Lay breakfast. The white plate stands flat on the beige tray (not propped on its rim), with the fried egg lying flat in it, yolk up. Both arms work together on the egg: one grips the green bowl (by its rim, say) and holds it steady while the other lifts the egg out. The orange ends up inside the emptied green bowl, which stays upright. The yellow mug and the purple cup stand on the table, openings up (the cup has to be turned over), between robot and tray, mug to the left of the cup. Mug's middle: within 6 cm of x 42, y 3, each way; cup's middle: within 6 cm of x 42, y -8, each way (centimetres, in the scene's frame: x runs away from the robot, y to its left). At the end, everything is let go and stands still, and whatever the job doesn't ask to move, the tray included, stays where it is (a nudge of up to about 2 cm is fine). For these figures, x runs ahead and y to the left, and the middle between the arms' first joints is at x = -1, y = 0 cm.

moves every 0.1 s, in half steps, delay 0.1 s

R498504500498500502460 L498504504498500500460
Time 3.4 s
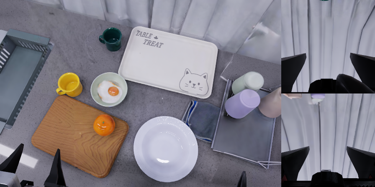C571 R567623246514506599401503514085 L444623260516511598401504515085

R498508500496500504460 L497506508496500500460
R490528501488500515460 L493522529488500501464
R482546502479500526479 L489532545482502504483
R480552500475500533492 L486532556482504504493
R482546500477500532500 L486524562486504503500
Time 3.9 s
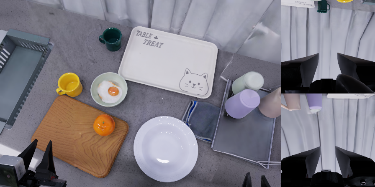C571 R565630246513517598401494514031 L442631266515524596401505514035

R490524499486500522500 L492508543494504503500
R490520501488500519500 L490510543492504505500
R484524502486500522500 L485526552484502506500
R482526502486498524500 L485532552484502506500
R484526502486500524500 L485532552484502504500
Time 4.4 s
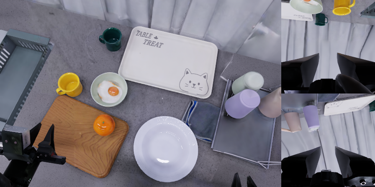C571 R562640245509534594404479517031 L439638277516538591401505515034

R482528504485500526500 L484534558480504504500
R482524504487498526500 L485534554481504506500
R478526504487498527500 L485540550479504506500
R476532504483498530500 L483546552476502504500
R483522506488500523500 L486538540482502504500
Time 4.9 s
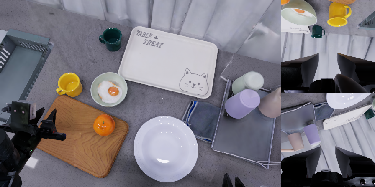C571 R558650245501550587409464522031 L436647290516553584401505516034

R481522508487500526500 L488538537480502504500
R479532508483500530500 L485542548478502504500
R475540507479498534500 L481548552476502504500
R473538509481498534500 L481552548474502505500
R473538511482498536500 L481550548474502505500
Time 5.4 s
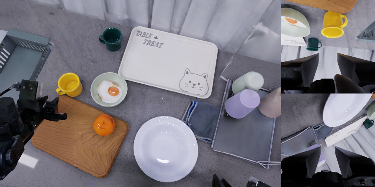C571 R554661244488564576419449531031 L433656302516566573402506516034

R473538511480500536500 L481552548472502505500
R473538511480500536500 L481552546472502505500
R475540511481500534500 L480552542472502505500
R483522510490498521500 L486538522482500504500
R485516510492498519500 L488534517484500504500
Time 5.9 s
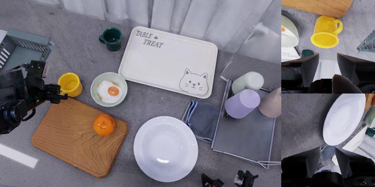C571 R548673243470573562435437543031 L429666315515579560402506517034

R485524508488500521500 L489534525484502504500
R484528502486500522500 L489534525484502504500
R488514505493500513500 L491526509486502503500
R490510505495498511500 L493524507488500503500
R490514503493498513500 L493524511490500503500
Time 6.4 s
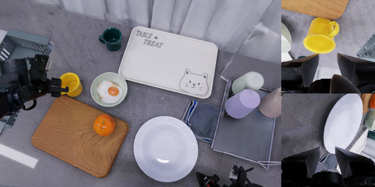C571 R545678244461573555444433549031 L427670320514584553402506517034

R490514501493498513500 L493524511490500501500
R490512501495500511500 L495522507490502501500
R492512501495500509500 L495520507492502501500
R492512503495500509500 L495522507492500501500
R492512501495498509500 L493522507492500503500
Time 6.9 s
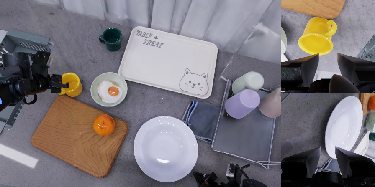C571 R543681244455573551449432553031 L426673323514586548402506517034

R494508501495500509500 L494520503492500503500
R496504500 L496516498494500501500
L498514496
L498512496
L498512498
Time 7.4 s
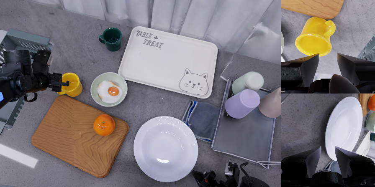C571 R543682245453573550452431554031 L426674324513588546402506517034

L498512498
L498508496
L500504498
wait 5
R496506502502498500500 L500504502
R495514507 L501508506
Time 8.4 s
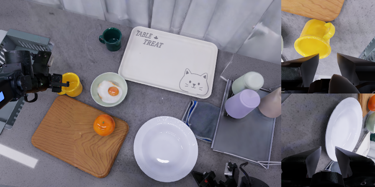C571 R542683244452572549452431555031 L425676324513588545402506517034

R484528518 L503520512
R478534524 L504524516
R482530524 L504520516
R486520524 L502516516
R486514522 L502512516
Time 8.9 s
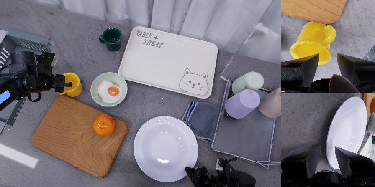C571 R538689248451572549452431553031 L426680326513589544402506517034

R488512517 L501512512
R489512513 L501510510
R491512511 L501508508
R493510509 L501508508
R493510509 L499508508
